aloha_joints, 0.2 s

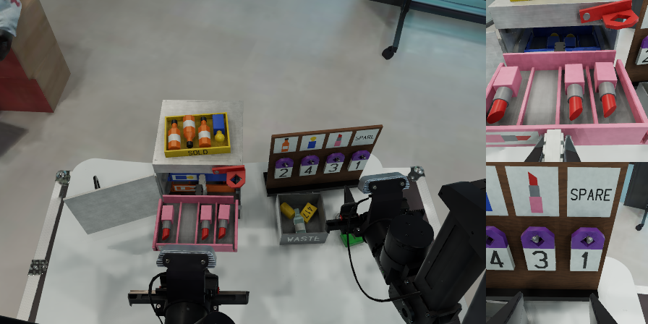R joints 11 106 9 85 7 1, 355 -248 130, 96 8 -26, 8 -100 1, 45. L joints -77 92 29 20 -69 -40, 222 56 167, 95 -4 -31, -5 -100 -1, 12. Camera -28 -5 780, 57 -3 -82, -4 -100 1
[-1.343, 1.597, 0.505, 0.347, -1.196, -0.691, 0.14, 0.196, 1.856, 0.165, 1.478, 0.126, 0.019, 0.52]

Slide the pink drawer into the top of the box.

[-1.326, 1.598, 0.501, 0.393, -1.178, -0.651, 0.00, 0.196, 1.856, 0.165, 1.478, 0.126, 0.019, 0.52]
